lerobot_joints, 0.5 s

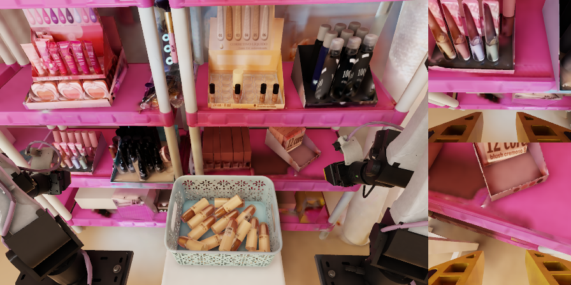R joints -20 115 22 38 -26 -29, 315 -326 129, 64 24 -73, 32 -95 -3, 33. L joints 50 130 36 41 36 38, 304 504 105, 76 0 -65, 0 -100 0, 26. Camera -168 -4 740, 70 4 -71, 3 -100 -3
{"right_j1.pos": -19.6, "right_j2.pos": 115.2, "right_j3.pos": 22.3, "right_j4.pos": 38.4, "right_j5.pos": -26.3, "right_j6.pos": -29.4, "right_grip.pos": 35, "left_j1.pos": 50.0, "left_j2.pos": 130.5, "left_j3.pos": 36.3, "left_j4.pos": 41.3, "left_j5.pos": 35.6, "left_j6.pos": 37.7, "left_grip.pos": 28}

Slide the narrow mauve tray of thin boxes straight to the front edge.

{"right_j1.pos": -22.6, "right_j2.pos": 131.8, "right_j3.pos": 31.1, "right_j4.pos": 48.2, "right_j5.pos": -44.8, "right_j6.pos": -42.1, "right_grip.pos": 36, "left_j1.pos": 50.0, "left_j2.pos": 130.5, "left_j3.pos": 36.3, "left_j4.pos": 41.3, "left_j5.pos": 35.6, "left_j6.pos": 37.7, "left_grip.pos": 27}
